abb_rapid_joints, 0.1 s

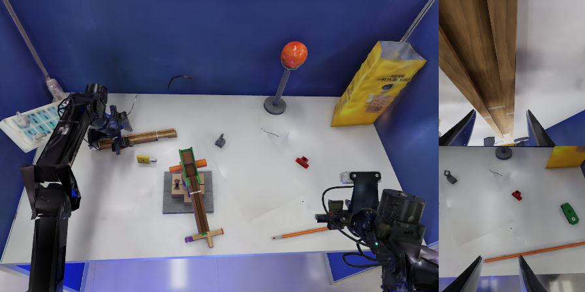R joints -12 43 57 -59 -9 -9, 234 -326 246, 70 0 -72, 0 -100 0, 37. L joints -4 150 140 -63 23 -105, 562 201 29, 21 -40 -89, 97 18 15, 50. Camera -2 9 853, 54 -10 -84, -6 -99 8
T_ROB_R: MoveAbsJ [-11.6,42.9,57.3,-58.7,-9.4,-9.3], vmax, fine, tool0;
T_ROB_R: g_MoveTo 36.6;
T_ROB_L: MoveAbsJ [-4.3,149.6,140.3,-63.3,23.1,-104.7], vmax, fine, tool0;
T_ROB_L: g_MoveTo 49.7;

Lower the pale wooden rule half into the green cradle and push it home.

T_ROB_R: g_MoveTo 37.3;
T_ROB_L: MoveAbsJ [-4.5,150.2,140.1,-63.0,22.4,-105.1], vmax, fine, tool0;
T_ROB_L: g_MoveTo 47.3;
